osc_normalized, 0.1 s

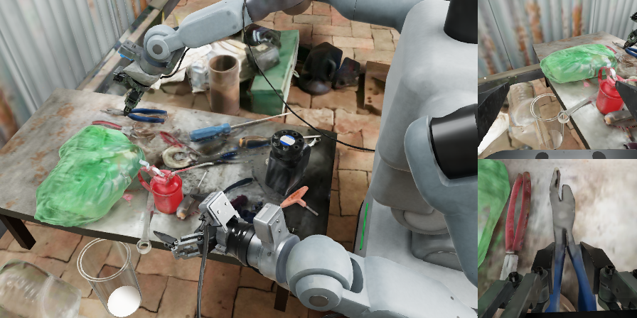R 808 -119 32, 50 6 -87, 11 -99 -1, 27. L 421 331 246, 93 -26 -26, -27 -96 -4, 101. Camera 169 717 859, 21 -66 -72, -95 -31 0

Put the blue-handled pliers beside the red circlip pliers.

[0.001, -0.001, -0.017, 0.000, 0.000, 0.000, 1.00, 0.000, 0.000, 0.000, 0.000, 0.000, 0.000, -1.00]
